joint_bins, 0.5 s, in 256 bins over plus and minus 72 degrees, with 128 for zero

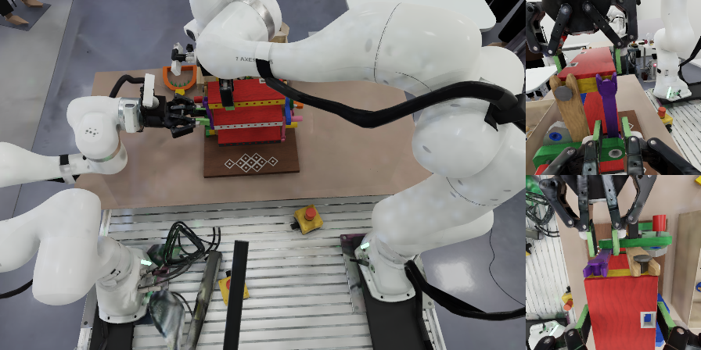R joints 1 3 50 -102 -3 105 -36, 368 38 271, 0 0 -100, 100 1 0, 83. L joints -88 -82 85 -166 1 165 89, 344 112 216, -1 -99 -16, -100 1 -1, 26. Camera -193 -21 939, 43 -2 -90, -7 -100 -1

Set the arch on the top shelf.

127 123 126 135 132 118 124 255 145 128 120 127 127 115 122 80
